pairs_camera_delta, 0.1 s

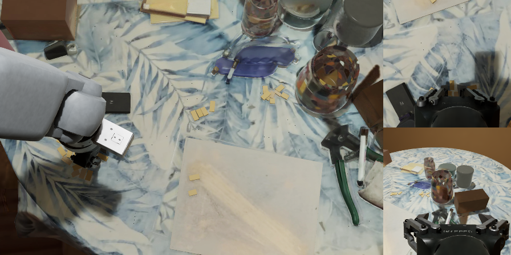R 363 86 867, -22 -61 76, 96 -26 7, 102. L -176 56 1057, 0 29 96, -44 86 -26, 20. Camera 1041, 0 -29 -96

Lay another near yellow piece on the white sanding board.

L: position x=+0 y=+0 z=+0 grip=-3
